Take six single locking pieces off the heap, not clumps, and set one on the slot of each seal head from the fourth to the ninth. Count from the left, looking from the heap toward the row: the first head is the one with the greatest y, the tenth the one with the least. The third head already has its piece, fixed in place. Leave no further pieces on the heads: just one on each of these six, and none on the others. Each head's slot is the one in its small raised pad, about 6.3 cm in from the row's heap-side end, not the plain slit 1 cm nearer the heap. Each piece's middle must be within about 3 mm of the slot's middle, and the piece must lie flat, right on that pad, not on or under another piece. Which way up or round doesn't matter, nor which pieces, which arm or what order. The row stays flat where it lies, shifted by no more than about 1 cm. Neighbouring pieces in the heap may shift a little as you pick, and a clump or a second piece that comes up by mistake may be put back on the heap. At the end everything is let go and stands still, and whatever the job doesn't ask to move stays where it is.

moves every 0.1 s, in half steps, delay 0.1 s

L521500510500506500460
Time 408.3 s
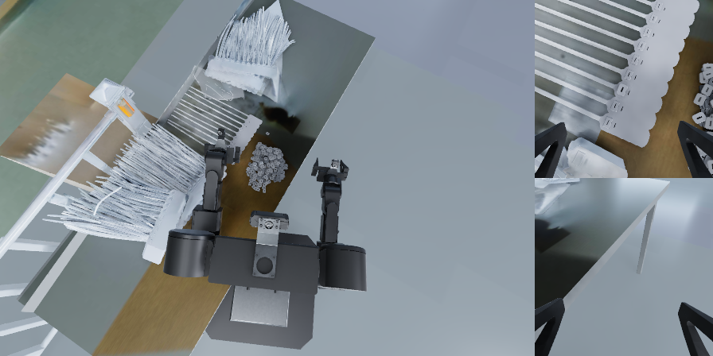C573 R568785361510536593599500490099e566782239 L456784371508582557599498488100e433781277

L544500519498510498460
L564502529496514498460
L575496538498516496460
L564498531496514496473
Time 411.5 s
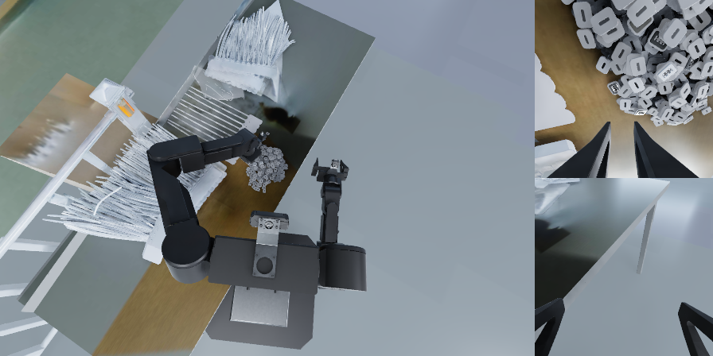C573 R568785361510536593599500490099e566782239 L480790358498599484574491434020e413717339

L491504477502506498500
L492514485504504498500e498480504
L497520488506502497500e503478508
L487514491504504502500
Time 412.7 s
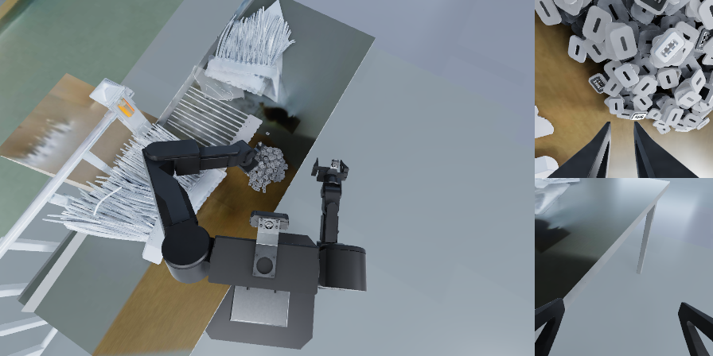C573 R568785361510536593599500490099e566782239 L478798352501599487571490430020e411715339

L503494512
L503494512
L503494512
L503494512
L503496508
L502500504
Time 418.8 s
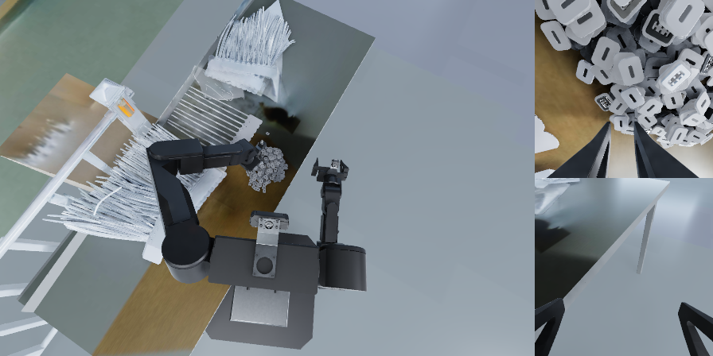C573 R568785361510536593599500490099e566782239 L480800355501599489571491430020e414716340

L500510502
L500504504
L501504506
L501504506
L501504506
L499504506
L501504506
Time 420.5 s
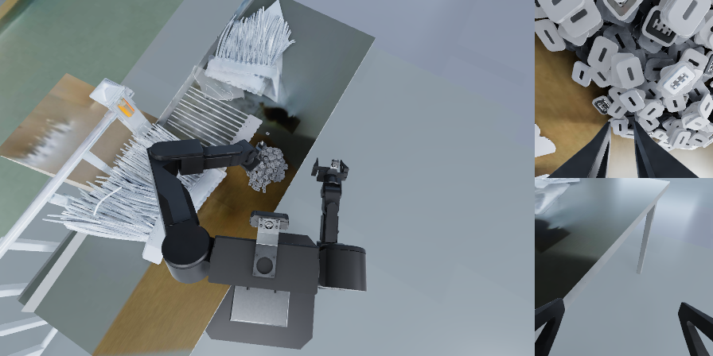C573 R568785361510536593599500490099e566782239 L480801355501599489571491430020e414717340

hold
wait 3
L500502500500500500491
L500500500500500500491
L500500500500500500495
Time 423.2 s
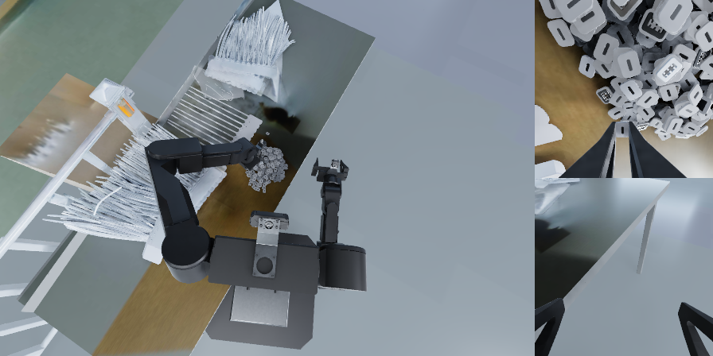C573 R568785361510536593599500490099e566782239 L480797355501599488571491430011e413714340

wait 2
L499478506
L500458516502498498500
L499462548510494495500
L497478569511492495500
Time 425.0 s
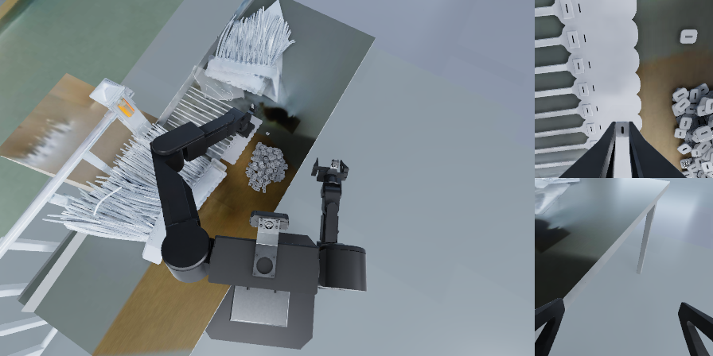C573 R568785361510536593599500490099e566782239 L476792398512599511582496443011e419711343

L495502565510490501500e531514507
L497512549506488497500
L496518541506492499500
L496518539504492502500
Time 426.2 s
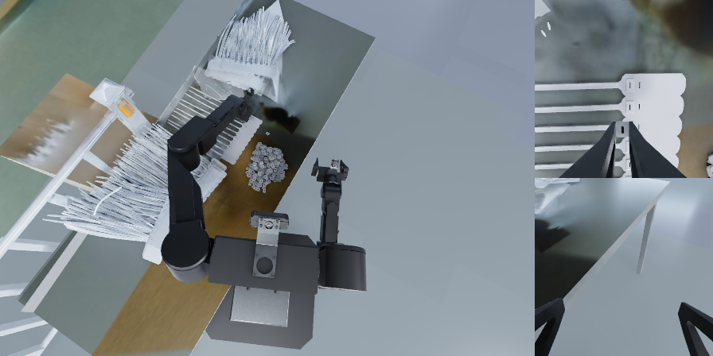C573 R568785361510536593599500490099e566782239 L475793416513597522586500449011e430713346

L505532493
L505534493
L505530491
L503526492
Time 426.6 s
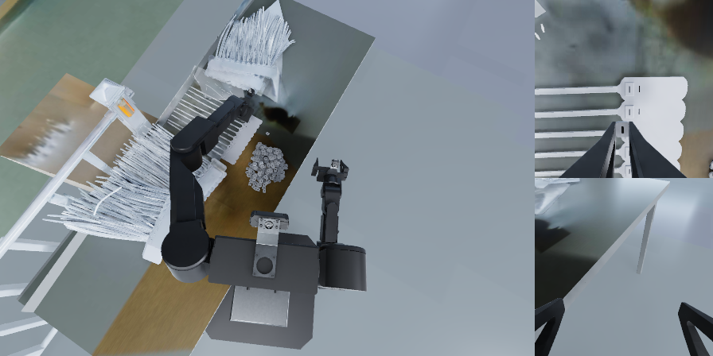C573 R568785361510536593599500490099e566782239 L476794417513597522586500449011e432714346

L501524492
L501524490
L503524490
L505524489
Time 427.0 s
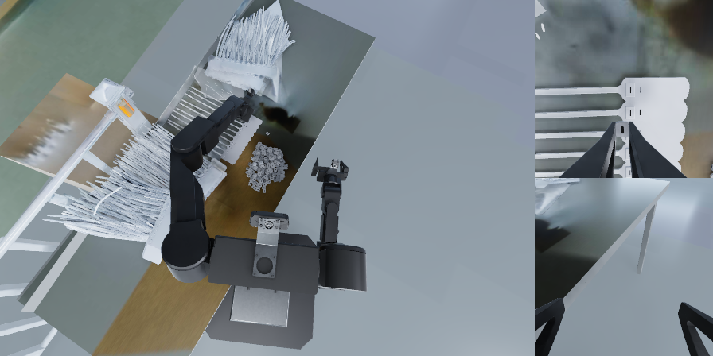C573 R568785361510536593599500490099e566782239 L475794417513597522586500449011e432714346

L505524489
L503524490
L505524489
L503524490
L503524490
L505524489
L505524489
L505524489
L503524490
L503524490
L503518492
L502512496
L502512496
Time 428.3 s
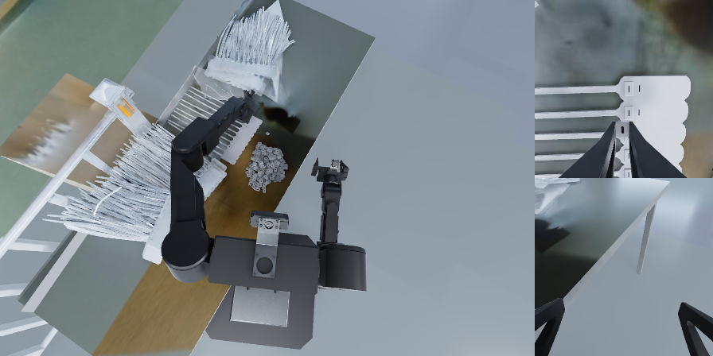C573 R568785361510536593599500490099e566782239 L476796416513597522586500449011e433715346

L504512496
L504512496
L503512494
L501512494
L503512494
L503512494
L503512494
L503512494
L503512494
L504510496
L502506498
hold
L496500500
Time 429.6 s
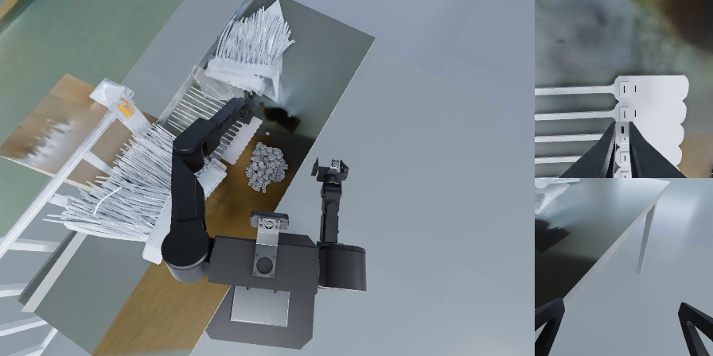C573 R568785361510536593599500490099e566782239 L476797415513597521586500449011e434716346

L496502500
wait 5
L500506502
L502512504
L504512504
L508512501
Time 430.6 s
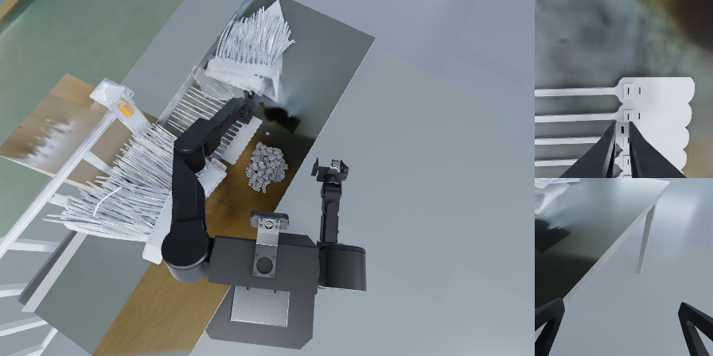C573 R568785361510536593599500490099e566782239 L476799416513597521586500449011e435716346

L508514501
L506512501
L504508500
hold
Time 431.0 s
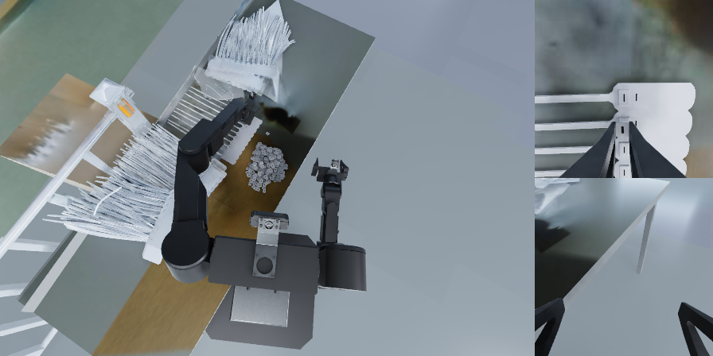C573 R568785361510536593599500490099e566782239 L477801416513597521586500450011e437717346

hold
hold
hold
L502500500500500502524
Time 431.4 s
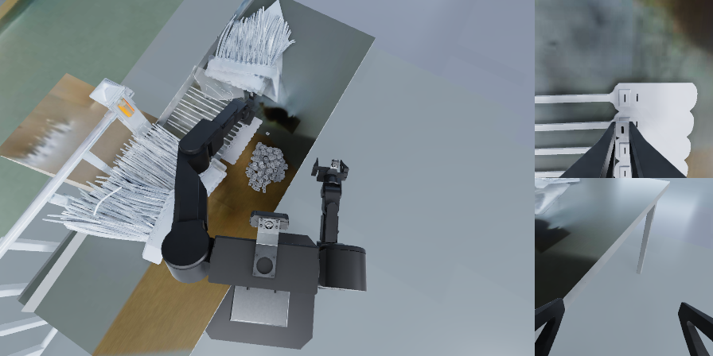C573 R568785361510536593599500490099e566782239 L477801416513597521586500450011e437718346

L504500500500500502524
L504498500500500500512
hold
hold
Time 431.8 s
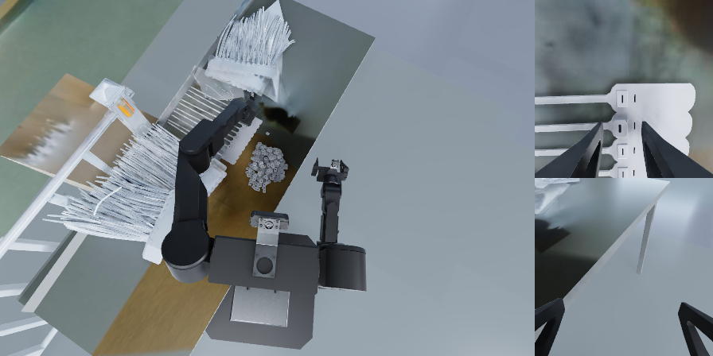C573 R568785361510536593599500490099e566782239 L477801416512597521586500449034e437717346

hold
L503478494
L507458487
L524450463499506494500
L526454447497508494500
L527458457499508494500
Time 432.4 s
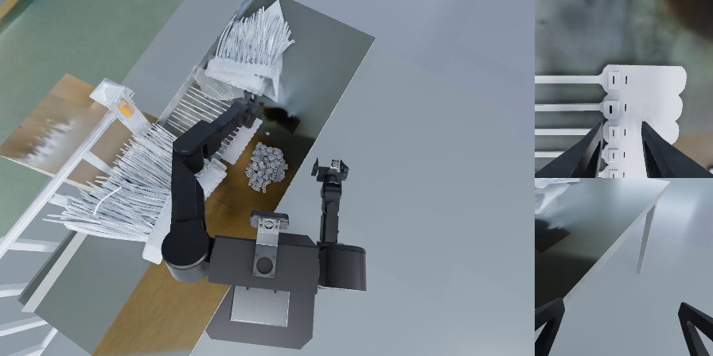C573 R568785361510536593599500490099e566782239 L478798409510598518587500451034e431717345

L535462454501508492500
L534466444499506492500
L531472434497508494500
L531478430497508494487
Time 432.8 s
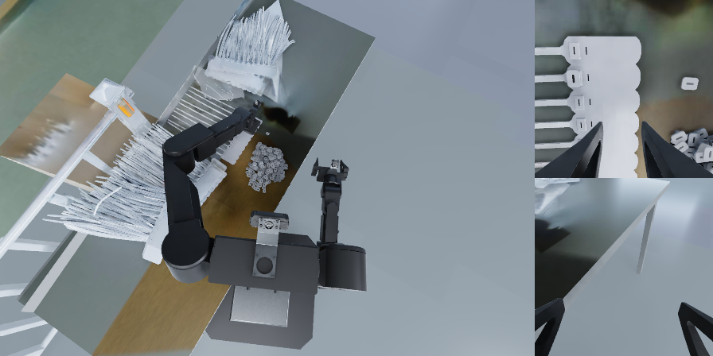C573 R568785361510536593599500490099e566782239 L483794399513598517586498449034e424717343

L534478426497508494487e466516486
L530484424495508494494e470522483
L532492420493506491500
L528490421493506495500
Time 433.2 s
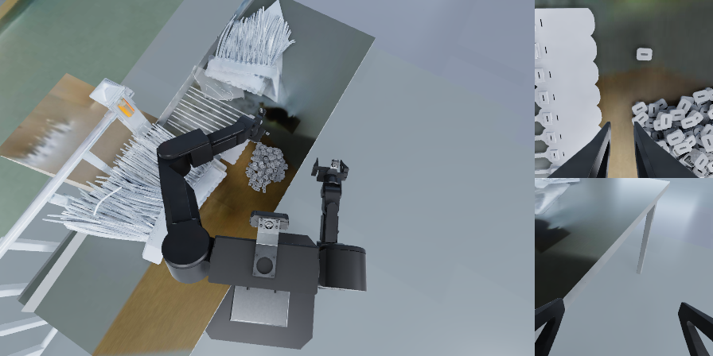C573 R568785361510536593599500490099e566782239 L489792386515598515585495447020e420719341

L526486425495506494500
L528488425497506494500
L526492421495506494500
L524492425496508496500
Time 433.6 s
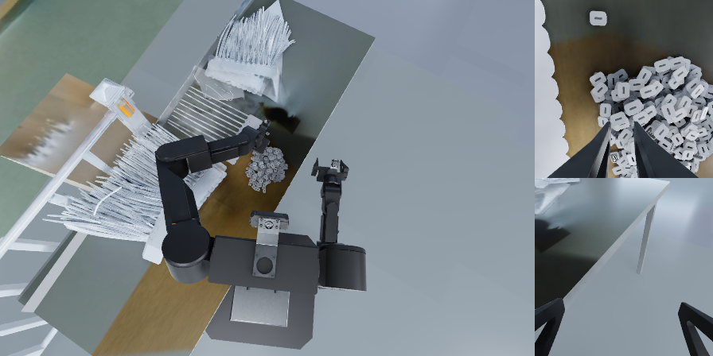C573 R568785361510536593599500490099e566782239 L494790373518598512584491447020e418721340

L522490427496506496500
L522492425496506496500e497524488
L519496438496508496500e497524488
L522498441493506495500
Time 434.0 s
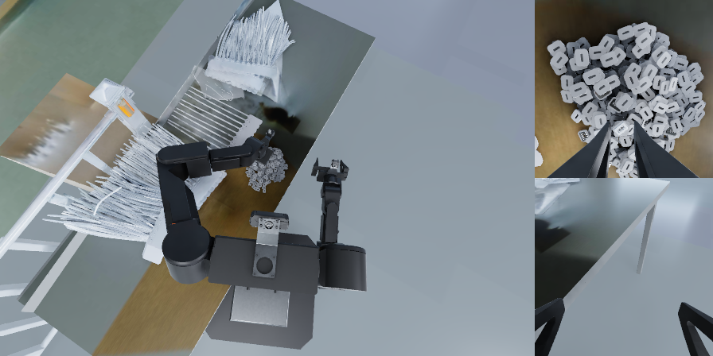C573 R568785361510536593599500490099e566782239 L498790360518598509583489445020e418724339

L517492456
L521494457500506496500
L520496466498506496500
L515506474498506496500
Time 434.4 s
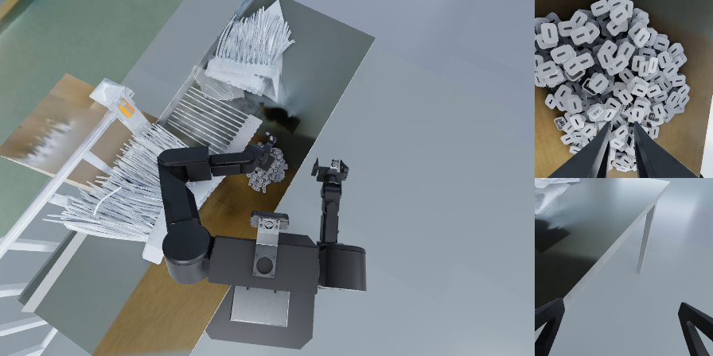C573 R568785361510536593599500490099e566782239 L500790354519598508583488445020e418727338

L512512485
L510516485
L511514487
L511510491
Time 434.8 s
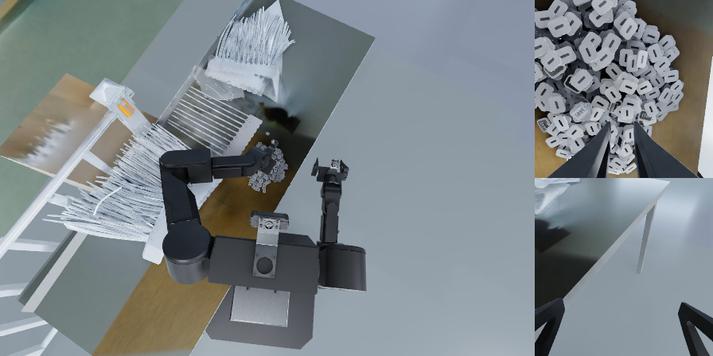C573 R568785361510536593599500490099e566782239 L501792352521598507582487444020e419729337

L508510495
L504512498
L500514500
L502514500
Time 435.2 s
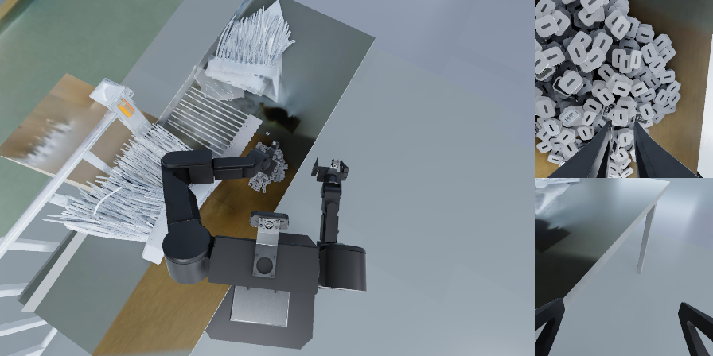C573 R568785361510536593599500490099e566782239 L502794352521597507581486443020e420730337

L502508502
L502504500
hold
hold
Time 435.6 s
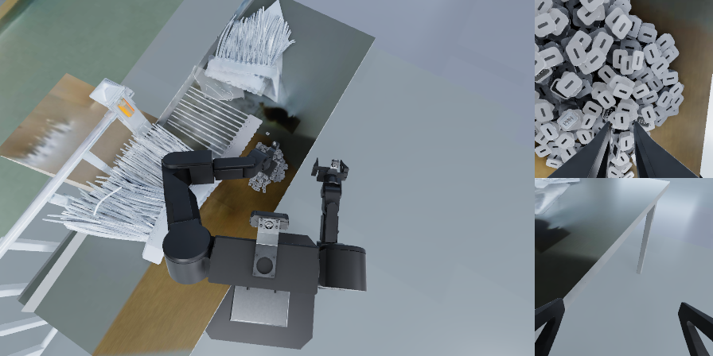C573 R568785361510536593599500490099e566782239 L502795352521598507581487443020e420731337

L502506500
L504512502
L504516502
L502516502
L500510502
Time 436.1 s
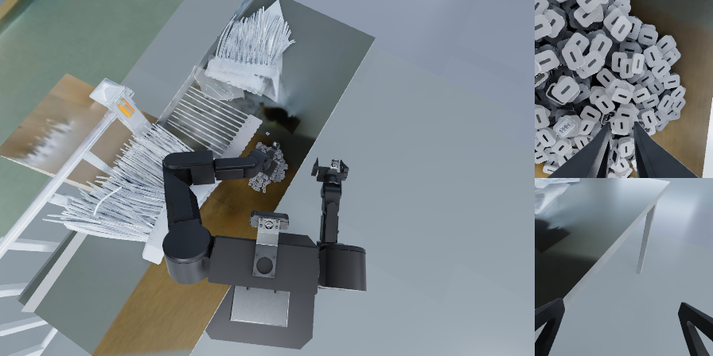C573 R568785361510536593599500490099e566782239 L503797352521597507581486443020e421731337

L500504502
hold
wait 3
L500500500500500500491
L500500500500500500491
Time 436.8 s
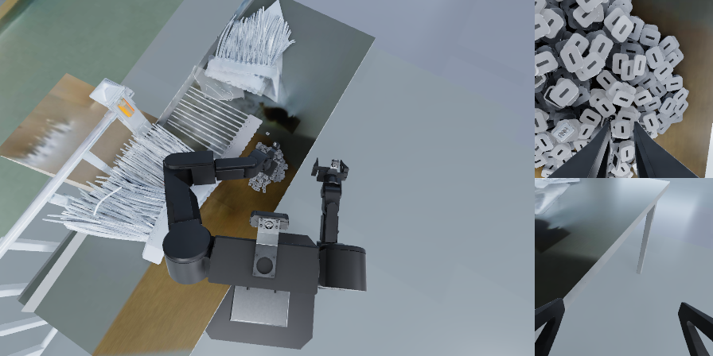C573 R568785361510536593599500490099e566782239 L503797352521598507581487443016e421732336

hold
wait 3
L500492504
L499482508
L499468506
